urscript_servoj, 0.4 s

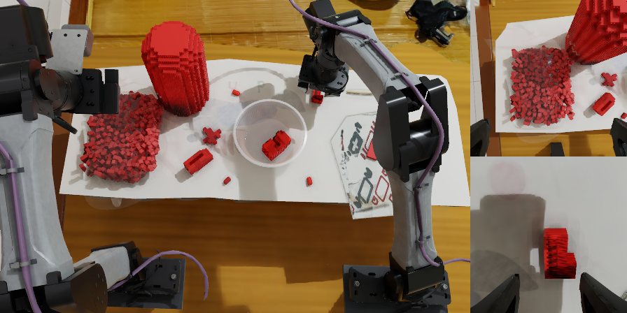R joints 20 136 113 -66 -1 32, 436 -116 42, 2 2 -100, -22 -98 -3, 43. L joints 12 75 91 -78 7 11, 282 315 305, 47 -2 -88, -1 -100 2, 90. Camera -47 50 933, 33 2 -94, 4 -100 -1
servoj([0.3408, 2.3662, 1.9686, -1.1462, -0.0136, 0.5622]) # right
rq_move(132) # right
servoj([0.2082, 1.3155, 1.5931, -1.3693, 0.1189, 0.1893]) # left
rq_move(0) # left

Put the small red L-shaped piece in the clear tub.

servoj([0.3317, 2.4171, 1.9665, -1.1404, -0.0048, 0.5530]) # right
rq_move(131) # right
